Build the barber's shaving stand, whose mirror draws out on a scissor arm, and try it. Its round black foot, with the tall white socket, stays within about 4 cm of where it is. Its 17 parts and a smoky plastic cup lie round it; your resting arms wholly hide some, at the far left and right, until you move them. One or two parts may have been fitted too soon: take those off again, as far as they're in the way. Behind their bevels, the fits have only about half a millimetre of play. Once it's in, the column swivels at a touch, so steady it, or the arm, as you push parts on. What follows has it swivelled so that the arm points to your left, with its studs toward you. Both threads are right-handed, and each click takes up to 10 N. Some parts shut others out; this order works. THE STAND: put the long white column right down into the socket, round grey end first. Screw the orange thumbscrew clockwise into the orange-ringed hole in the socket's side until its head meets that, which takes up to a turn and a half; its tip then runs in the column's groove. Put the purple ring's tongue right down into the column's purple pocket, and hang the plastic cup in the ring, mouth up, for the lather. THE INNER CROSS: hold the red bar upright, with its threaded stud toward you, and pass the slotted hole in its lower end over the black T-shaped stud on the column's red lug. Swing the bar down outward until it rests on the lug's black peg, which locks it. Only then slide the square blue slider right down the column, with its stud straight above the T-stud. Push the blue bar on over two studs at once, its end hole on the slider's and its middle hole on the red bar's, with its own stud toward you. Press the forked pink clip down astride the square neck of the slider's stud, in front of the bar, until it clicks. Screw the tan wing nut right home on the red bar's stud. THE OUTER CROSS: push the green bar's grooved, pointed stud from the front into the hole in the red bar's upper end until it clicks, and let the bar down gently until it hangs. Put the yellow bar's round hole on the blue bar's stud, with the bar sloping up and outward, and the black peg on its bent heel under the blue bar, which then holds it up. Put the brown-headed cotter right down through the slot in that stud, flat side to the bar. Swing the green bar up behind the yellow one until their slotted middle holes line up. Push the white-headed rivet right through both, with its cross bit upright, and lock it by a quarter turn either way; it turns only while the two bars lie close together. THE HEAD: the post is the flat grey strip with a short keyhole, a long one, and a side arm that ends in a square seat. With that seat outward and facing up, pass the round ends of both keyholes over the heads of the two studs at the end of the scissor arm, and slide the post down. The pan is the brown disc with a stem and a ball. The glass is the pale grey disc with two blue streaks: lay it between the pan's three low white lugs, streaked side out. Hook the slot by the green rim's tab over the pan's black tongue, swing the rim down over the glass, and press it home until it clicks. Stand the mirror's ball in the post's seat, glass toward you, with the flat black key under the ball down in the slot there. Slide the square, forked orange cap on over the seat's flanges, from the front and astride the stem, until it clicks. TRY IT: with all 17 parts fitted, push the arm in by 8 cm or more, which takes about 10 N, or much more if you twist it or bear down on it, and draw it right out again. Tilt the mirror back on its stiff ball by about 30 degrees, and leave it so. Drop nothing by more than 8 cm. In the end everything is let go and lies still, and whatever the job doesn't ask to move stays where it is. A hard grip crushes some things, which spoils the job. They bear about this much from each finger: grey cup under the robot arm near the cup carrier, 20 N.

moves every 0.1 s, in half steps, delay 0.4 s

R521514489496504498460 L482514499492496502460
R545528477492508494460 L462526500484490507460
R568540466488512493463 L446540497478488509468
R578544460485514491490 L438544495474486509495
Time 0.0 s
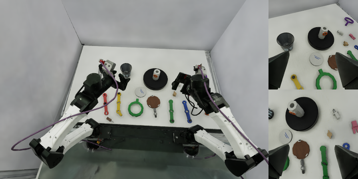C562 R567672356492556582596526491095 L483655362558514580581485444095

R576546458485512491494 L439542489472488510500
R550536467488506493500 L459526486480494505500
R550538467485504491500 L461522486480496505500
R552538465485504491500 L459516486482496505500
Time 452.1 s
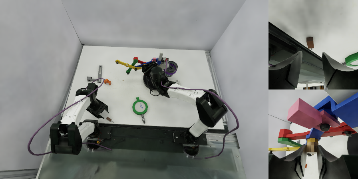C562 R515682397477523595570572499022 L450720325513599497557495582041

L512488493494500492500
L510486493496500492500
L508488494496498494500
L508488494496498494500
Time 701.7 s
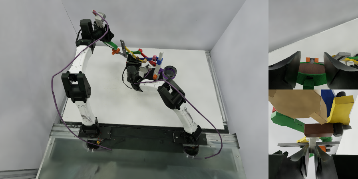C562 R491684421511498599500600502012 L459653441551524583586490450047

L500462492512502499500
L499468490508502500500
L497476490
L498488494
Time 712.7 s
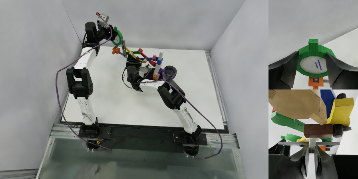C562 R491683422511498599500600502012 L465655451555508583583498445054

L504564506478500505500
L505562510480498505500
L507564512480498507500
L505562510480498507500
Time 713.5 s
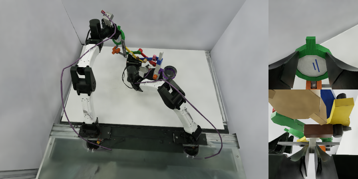C562 R491683422511498599500600502012 L469658455557514581582496443054

L496556496482500505500
L496550498486500503500
L496538498488500503500
L496524498494500502500
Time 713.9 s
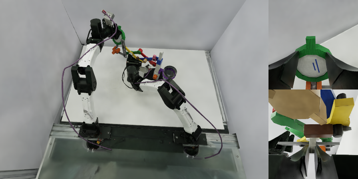C562 R491683422511498599500600502012 L470659456556515581583496444054

L498512498
hold
hold
hold
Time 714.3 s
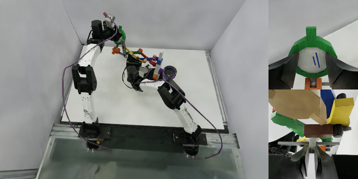C562 R491683422511498599500600502012 L470664456556521580583494444054

L492496492
L485492485
L470480464
L461456446
L452428431510500499500
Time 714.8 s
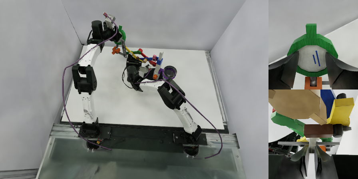C562 R491683422511498599500600502012 L470665456556522580583494444054

L450402429516500499500
L456404432516502499500
L473420451516504497500
L482438459512506497500
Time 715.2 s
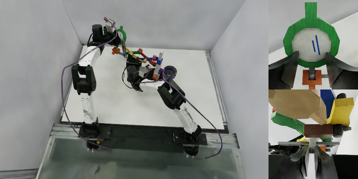C562 R491684422511498599500600502012 L468673452555528578583491445054

L484452463510506497500
L484456463508504498500
L482448463510504497500
L486438465512504499500
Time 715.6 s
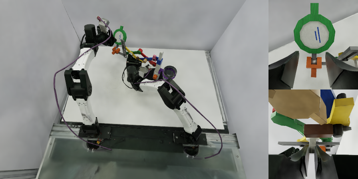C562 R491684422511498599500600502012 L461665444554526580584493446054

L488436467514504499500
L488442467512504499500
L488450467510504497500
L488454471508504498500
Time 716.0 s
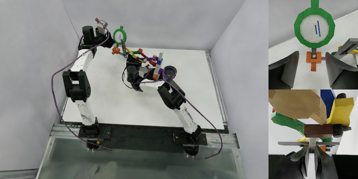C562 R491684422511498599500600502012 L459665441554527580584492446054

L491456476508504498500
L495456480508504498500
L497458480508504498500
L497458480508504500500
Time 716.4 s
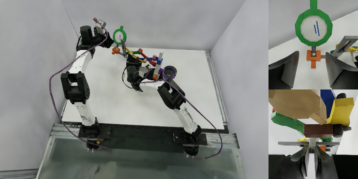C562 R491683422511498599500600502012 L457663439554525580584493446054

L497458482508504500500
L497462484508504500500
L499472488506502500500
L500488496
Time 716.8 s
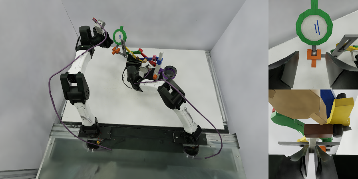C562 R491683422511498599500600502012 L457662438554525580584493445054

L500504502
L500512504
L500512504
L500512504
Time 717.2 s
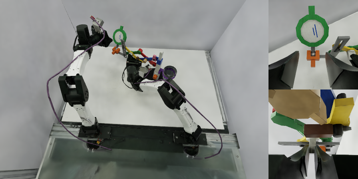C562 R491683422511498599500600502012 L456656435556522580583495444054

L500512504
L500512504
L500510504
L500510504
L500510504
L500510504
L500510504
L500510504
L500510504
L498506502
L498502502
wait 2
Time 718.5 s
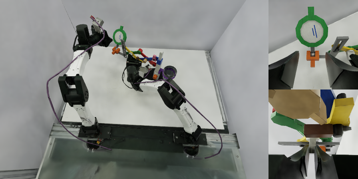C562 R491684422511498599500600502012 L456656435556522580583495444054

hold
L509498516502500498500
L520496531
L535492554504500496500
L546476574508498494500
L543462556510500493500
L545456556512498491500
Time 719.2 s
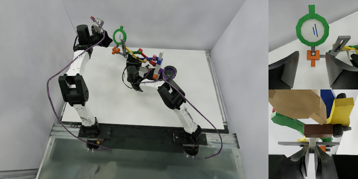C562 R491684422511498599500600502012 L456658436555523580583494444054

L543452560511498489500
L533452550512496491500
L543460556510498491500
L545468552508498492500
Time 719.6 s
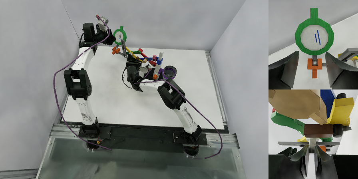C562 R491684422511498599500600502012 L461662445556524580583494444054

L539460550508498492500
L536470540506498492500
L532478532502498492500
L523474521502498492500
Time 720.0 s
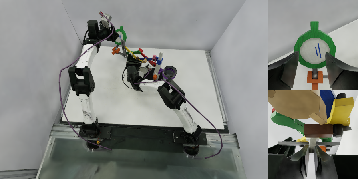C562 R491684422511498599500600502012 L466661454555520581583494445054

L523474521502500494500
L523478519502500494500
L523474521502500494500
L523478513
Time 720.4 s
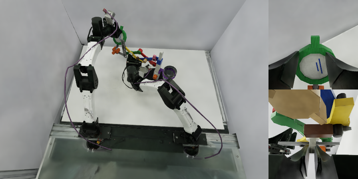C562 R491684422511498599500600502012 L471660461555518582583494445054

L523484509
L520484507
L521482509
L521482511
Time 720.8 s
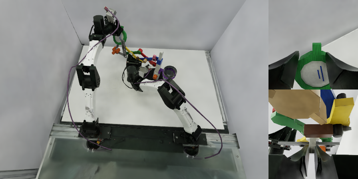C562 R491684422511498599500600502012 L472660465555517582583494445054

L523482511
L518482505
L516482499
L512482493
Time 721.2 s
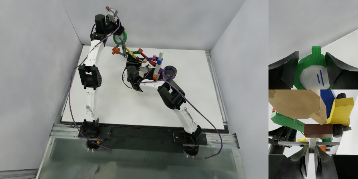C562 R491684422511498599500600502012 L474660467555517582583494445054

L510478491
L512478493
L512478493
L510478493
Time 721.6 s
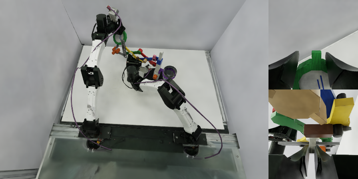C562 R491684422511498599500600502012 L475661469555517582583494445054

L508476496
L504476496
L500478498
L498490500
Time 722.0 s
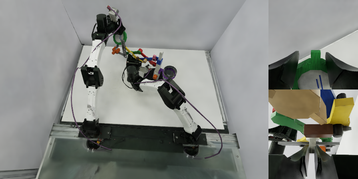C562 R491684422511498599500600502012 L476661469555518581583492445054

L498494500
L498492500
L498494500
L498494500
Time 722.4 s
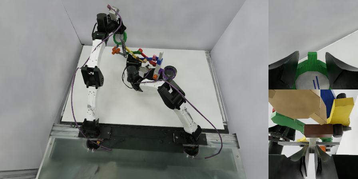C562 R491684422511498599500600502012 L477659468556517581583491445054

L498494500
L498494500
L498494500
L498494500
L498494500
L498496500
L498496500
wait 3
L498498498502500500495
L500498498500500500495
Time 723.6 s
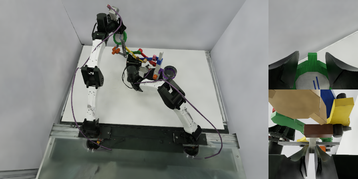C562 R491684422511498599500600502012 L477659468556516582583492445054

L500500498500500500490
L500490496502500500490
L500490498502500500490
L500490498502500500490
L500492498502500500490
L500492498502500500490
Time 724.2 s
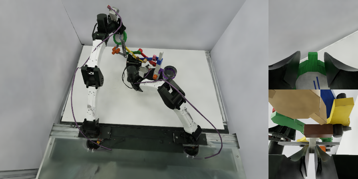C562 R491684422511498599500600502012 L477660469556516582583492445046

L500492498500500500490
L500496498500500500490
L500502500500500500490
L500504500498500500490
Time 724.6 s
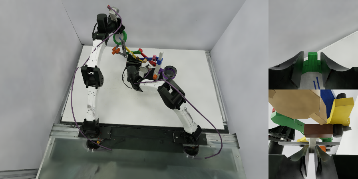C562 R491684422511498599500600502012 L477659468556516582583492445032

L500504500498500500490
L500504500498500500492
L500504500498500500495
L500504500498500500495
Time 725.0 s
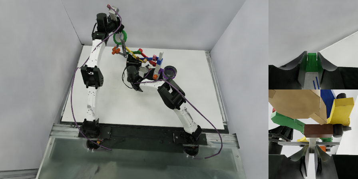C562 R491684422511498599500600502012 L477658468556515582583492445019

L500504500498500500505
hold
L500504502
L500504502
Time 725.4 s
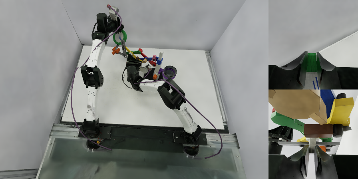C562 R491684422511498599500600502012 L477658468556515582583492445018

L500506504
L500510506
L502510506
L502510506
